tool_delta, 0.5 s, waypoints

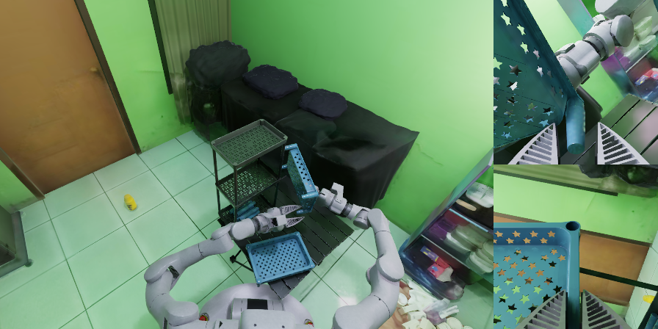R 279 957 803, -84 -6 54, 5 98 20, 13. L 267 985 651, 86 25 44, 23 56 -79, 40. Camera 1187, 2 72 70, 100 -2 0

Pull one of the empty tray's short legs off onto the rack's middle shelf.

R500499500500500500487 L499499500500499500468
